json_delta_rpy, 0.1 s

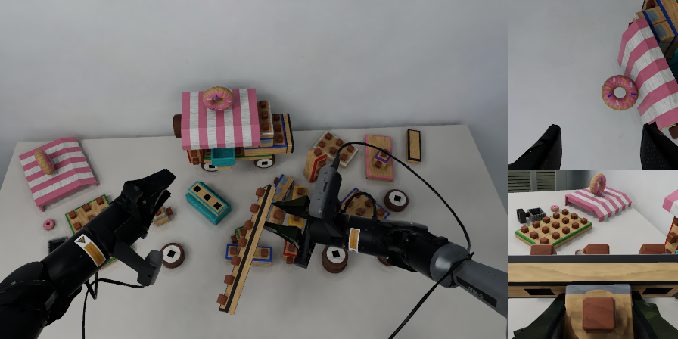R 305 -32 187, 38 88 -28, 92 -37 11, 31. L 319 142 283, 78 -60 -20, 1 32 -95, 45. Camera 14 15 800, 54 -3 -84, -5 -100 0

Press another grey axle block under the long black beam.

{"right": {"grip": 0.00}, "left": {"position": {"x": -7.9, "y": -8.1, "z": -7.5}, "rotation": {"roll": 1.4, "pitch": 0.0, "yaw": -3.7}, "grip": 0.46}}
